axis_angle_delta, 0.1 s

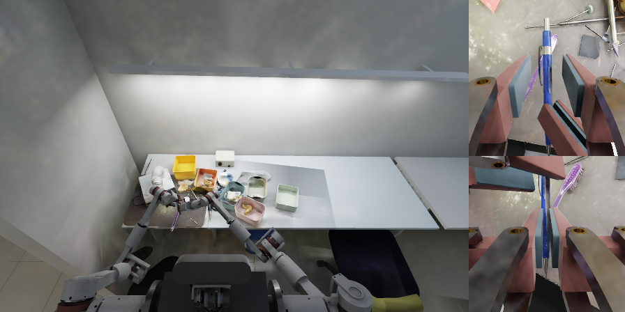R 568 247 74, 33 53 -78, 35 -84 -42, 5. L 607 275 74, 35 -12 -93, 37 -89 26, 29. Camera -105 -30 1217, 70 -3 -72, -1 -100 3

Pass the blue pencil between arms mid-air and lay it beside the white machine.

right position: 0.0 0.0 0.0; gripper: 0.0
left position: 0.1 0.0 -0.2; rotation: 0.43 -0.09 -0.90 0.4; gripper: 3.0
